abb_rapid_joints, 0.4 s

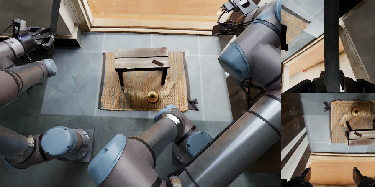R joints 45 -127 110 -95 -70 -41, 376 -341 613, 49 -1 -87, 0 100 -2, 87. L joints 109 -80 135 -196 -132 44, 504 404 409, 77 -45 -46, 59 78 22, 34. Camera -49 -50 1170, 32 2 -95, 4 -100 0
T_ROB_R: MoveAbsJ [45.0,-126.6,110.2,-95.1,-70.4,-41.2], vmax, fine, tool0;
T_ROB_R: g_MoveTo 87.3;
T_ROB_L: MoveAbsJ [109.2,-79.6,134.7,-196.4,-132.1,43.5], vmax, fine, tool0;
T_ROB_L: g_MoveTo 33.7;

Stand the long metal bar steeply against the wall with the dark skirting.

T_ROB_L: MoveAbsJ [114.2,-57.9,121.9,-218.0,-126.2,26.4], vmax, fine, tool0;
T_ROB_L: g_MoveTo 0.3;
